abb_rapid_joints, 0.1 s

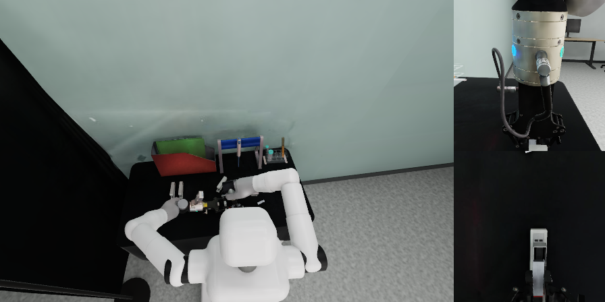R joints 98 2 -127 -80 -117 -56 -35, 386 -17 51, 0 -14 -99, -100 -6 1, 12. L joints -61 47 109 -74 -68 -39 -42, 380 51 89, 7 -98 -18, -100 -7 0, 32. Camera -119 52 1247, 62 -3 -79, -7 -100 -2
T_ROB_R: MoveAbsJ [98.4,1.9,-127.4,-79.6,-117.3,-55.6,-35.0], vmax, fine, tool0;
T_ROB_R: g_MoveTo 12.2;
T_ROB_L: MoveAbsJ [-60.8,46.6,109.5,-74.0,-67.8,-39.0,-42.3], vmax, fine, tool0;
T_ROB_L: g_MoveTo 31.6;

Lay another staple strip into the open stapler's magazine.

T_ROB_R: MoveAbsJ [98.0,1.8,-127.5,-79.7,-117.3,-55.5,-34.6], vmax, fine, tool0;
T_ROB_R: g_MoveTo 7.3;
T_ROB_L: g_MoveTo 31.8;
